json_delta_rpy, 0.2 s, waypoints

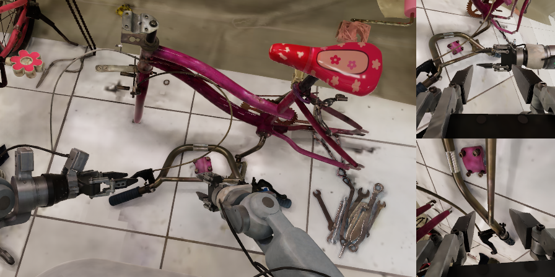R 362 58 116, 32 53 -78, -87 -16 -47, 46. L 307 209 295, 42 -74 -53, -31 -67 68, 52. Camera 109 -14 1196, 34 6 -94, 18 -98 0

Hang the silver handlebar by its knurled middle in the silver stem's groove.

{"right": {"position": {"x": 29.2, "y": 14.2, "z": -61.1}, "rotation": {"roll": -2.9, "pitch": 5.2, "yaw": -2.0}, "grip": 0.41}, "left": {"position": {"x": 1.2, "y": 0.6, "z": 1.0}, "rotation": {"roll": -0.2, "pitch": -0.2, "yaw": 0.0}}}
